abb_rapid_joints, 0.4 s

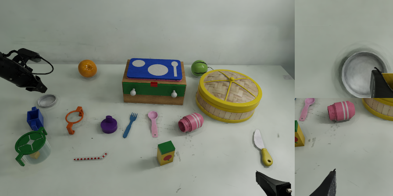R joints 27 24 -15 -19 32 24, 185 -251 169, 80 20 -57, 23 -97 -1, 100. L joints 19 135 -118 -26 59 59, 549 391 79, 42 -25 -87, -51 -86 0, 18. Camera 12 19 520, 74 -1 -67, -1 -100 1
T_ROB_R: MoveAbsJ [26.6,24.2,-14.5,-19.5,32.3,24.3], vmax, fine, tool0;
T_ROB_R: g_MoveTo 99.6;
T_ROB_L: MoveAbsJ [18.8,134.8,-117.9,-26.5,59.3,58.6], vmax, fine, tool0;
T_ROB_L: g_MoveTo 17.9;

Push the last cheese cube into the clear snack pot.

T_ROB_L: MoveAbsJ [15.2,115.2,-98.2,-13.3,64.6,41.6], vmax, fine, tool0;
T_ROB_L: g_MoveTo 15.1;
